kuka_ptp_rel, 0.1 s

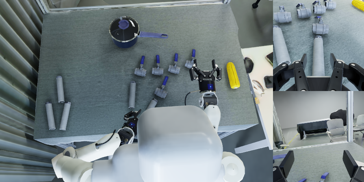R joints -4 -1 -9 -88 78 -8 0, 508 -297 212, 100 -4 8, -3 -99 -13, 88. L joints -12 25 -72 -109 -53 36 -22, 295 5 67, 63 -52 -57, -56 -82 12, 55. Camera -6 54 1277, 33 -1 -94, -7 -100 -1

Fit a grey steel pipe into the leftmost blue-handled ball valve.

R: GRIP(88.4)
L: PTP_REL {A1 0.02, A2 -0.02, A3 -0.04, A4 -0.03, A5 -0.08, A6 0.07, A7 -0.08}
L: GRIP(54.2)
